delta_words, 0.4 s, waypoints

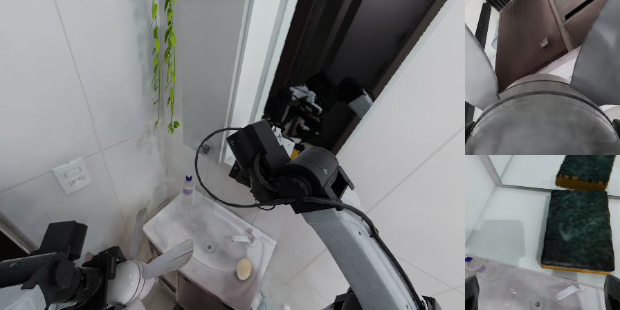R 131 305 336, 18 58 80, 95 12 -30, 89. L -172 578 152, 39 88 27, -35 -12 93, 93. Camera 763, 12 61 78, 98 -19 0

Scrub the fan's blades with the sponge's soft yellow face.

R right 19 down 4 away 12 cw 4 tipright 7 close 1 L right 3 up 7 near 1 tipnear 4 ccw 3 tipright 1 close 19
